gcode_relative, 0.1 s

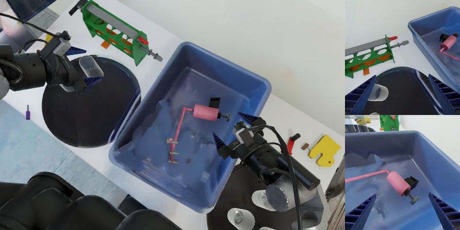R 449 -15 153, 34 79 -50, 94 -31 16, 103. L 341 426 254, 75 -29 -59, -36 -93 -1, 103. Camera 190 22 935, 23 16 -96, 57 -82 0

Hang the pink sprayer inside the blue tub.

T1 G91 G1 X-2.4 Y13.5 Z-6.6 A-3.0 B-1.9 C3.4 S103.4
